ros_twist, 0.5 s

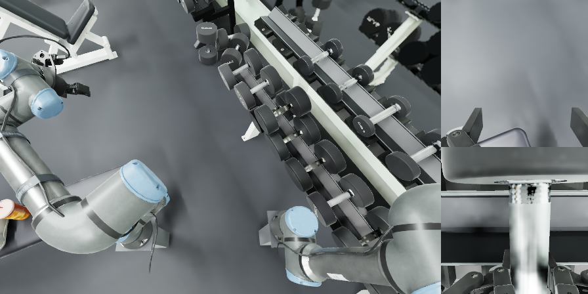R -156 -1026 843, 12 -25 -96, -90 -44 0, 33. L 469 518 920, 46 -1 -89, 3 -100 2, 87. Camera -123 -35 1574, 47 -1 -88, -2 -100 0

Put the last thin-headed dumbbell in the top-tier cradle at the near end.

right_twist: {linear: {x: 0.001, y: -0.017, z: -0.043}, angular: {x: 0.00, y: 0.00, z: -0.02}}
right_gripper: {position: 0.000}
left_twist: {linear: {x: 0.000, y: 0.000, z: 0.000}, angular: {x: 0.00, y: 0.00, z: 0.00}}
left_gripper: {position: 0.088}
